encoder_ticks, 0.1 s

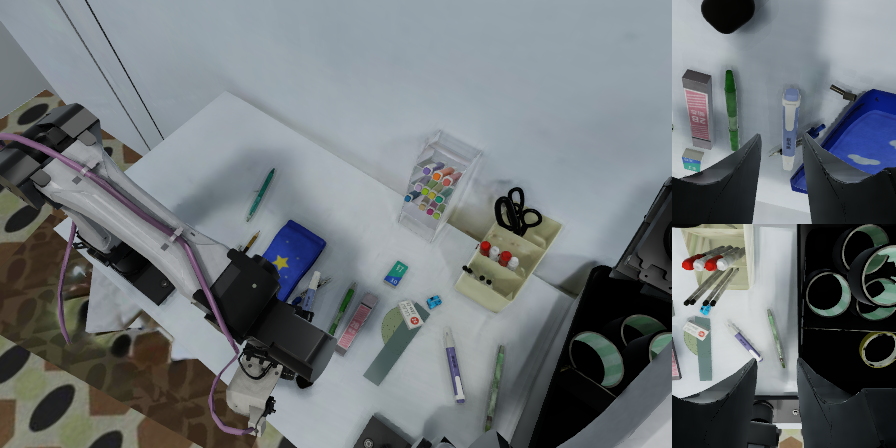R joints -10 86 112 -86 -4 -10, 283 -353 317, 49 -1 -87, 1 -100 2, 30. L joints -86 105 72 -51 -4 74, 70 -32 55, 7 -11 -99, -34 93 -13, 30. Camera -36 -187 717, 40 28 -87, 58 -82 0
1934,3031,3318,1066,2000,1936,30,1069,3247,2871,1473,2006,2895,30

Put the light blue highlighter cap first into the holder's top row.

1934,3031,3318,1066,2000,1936,30,1068,3251,2873,1468,1997,2895,30
